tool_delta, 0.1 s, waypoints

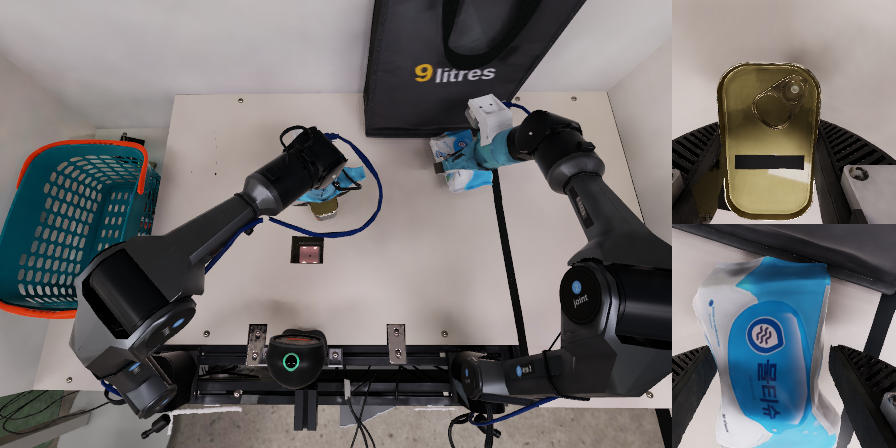R 265 623 331, -12 93 35, 95 1 30, 85. L -37 615 248, -3 98 18, 97 -2 26, 53. Camera 827, -1 96 29, 100 1 0

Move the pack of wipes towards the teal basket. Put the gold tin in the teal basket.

R500501497499500500489 L501500498501500500489
